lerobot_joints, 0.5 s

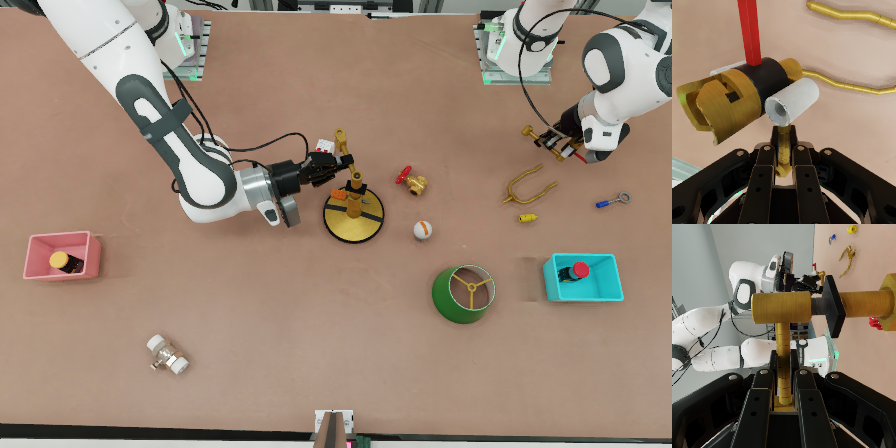R joints 11 43 21 -104 88 106 -53, 448 22 211, -31 95 1, -5 -1 -100, 13. L joints 55 -6 -51 -162 -25 142 -19, 304 530 68, -19 -19 -96, 71 -70 0, 13. Camera 889 6 1027, -34 -1 -94, -1 100 0
{"right_j1.pos": 10.7, "right_j2.pos": 42.5, "right_j3.pos": 20.9, "right_j4.pos": -103.7, "right_j5.pos": 87.8, "right_j6.pos": 105.6, "right_j7.pos": -53.4, "right_grip.pos": 15, "left_j1.pos": 55.2, "left_j2.pos": -5.8, "left_j3.pos": -50.6, "left_j4.pos": -161.7, "left_j5.pos": -25.4, "left_j6.pos": 142.4, "left_j7.pos": -19.2, "left_grip.pos": 14}

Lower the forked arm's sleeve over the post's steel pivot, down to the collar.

{"right_j1.pos": 11.6, "right_j2.pos": 45.2, "right_j3.pos": 20.0, "right_j4.pos": -101.7, "right_j5.pos": 86.0, "right_j6.pos": 106.3, "right_j7.pos": -52.7, "right_grip.pos": 0, "left_j1.pos": 55.2, "left_j2.pos": -5.8, "left_j3.pos": -50.6, "left_j4.pos": -161.7, "left_j5.pos": -25.4, "left_j6.pos": 142.4, "left_j7.pos": -19.2, "left_grip.pos": 0}
